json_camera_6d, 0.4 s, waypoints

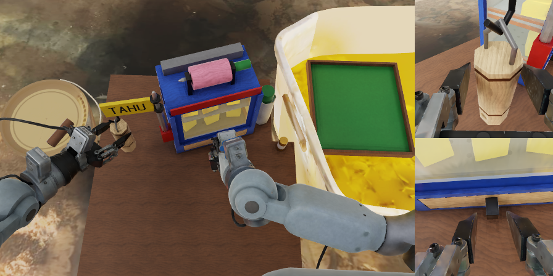R 32 24 984, -19 -29 94, 96 -26 12, 33. L -211 -21 885, 56 -50 66, 79 57 -24, 50. Camera 969, 0 -40 -92
{"right": {"position": [0.032, 0.024, 0.984], "rotation": [-0.208, -0.923, -0.324, 0.959, -0.257, 0.116], "gripper": 0.033}, "left": {"position": [-0.211, -0.021, 0.885], "rotation": [0.252, -0.651, -0.716, 0.787, 0.569, -0.241], "gripper": 0.050}}

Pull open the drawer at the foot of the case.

{"right": {"position": [0.027, 0.017, 1.020], "rotation": [-0.208, -0.923, -0.325, 0.960, -0.255, 0.111], "gripper": 0.030}, "left": {"position": [-0.223, -0.012, 0.873], "rotation": [0.251, -0.652, -0.715, 0.787, 0.568, -0.241], "gripper": 0.056}}
